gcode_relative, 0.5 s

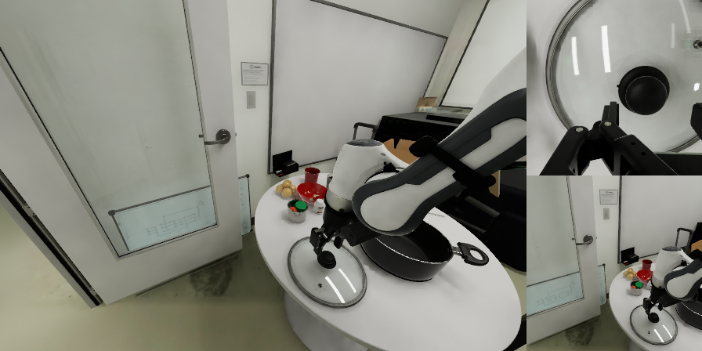R 598 276 82, 2 2 -100, 23 97 2, 70. Camera 410 657 537, 72 -51 -47, -57 -82 1

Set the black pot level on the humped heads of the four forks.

G91 G1 X-46.9 Y-50.2 Z19.4 A0.2 B0.0 C12.2 S70.4
